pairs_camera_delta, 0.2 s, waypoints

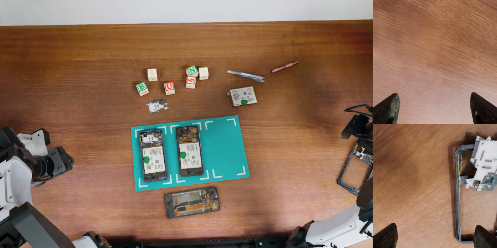R 475 54 864, 1 34 94, 77 59 -22, 66. L -348 114 849, 9 8 99, 89 -45 -4, 60. Camera 907, 1 -35 -94

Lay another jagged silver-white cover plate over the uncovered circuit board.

R: position x=+32 y=+1 z=+5 rotation rx=-0.8 ry=-0.2 rz=+2.5 grip=-1 | L: position x=-38 y=-12 z=-9 rotation rx=-0.3 ry=-4.3 rz=-4.6 grip=+7
